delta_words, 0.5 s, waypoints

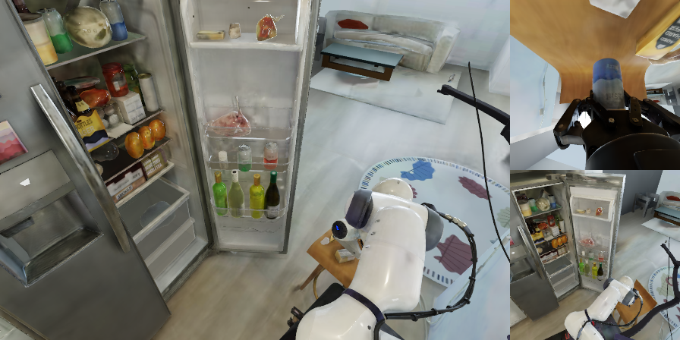R 550 1056 798, 66 59 46, -57 0 82, 66. Camera 1756, 0 66 75, 100 0 0

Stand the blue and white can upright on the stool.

R right 6 down 29 tipaway 1 close 39
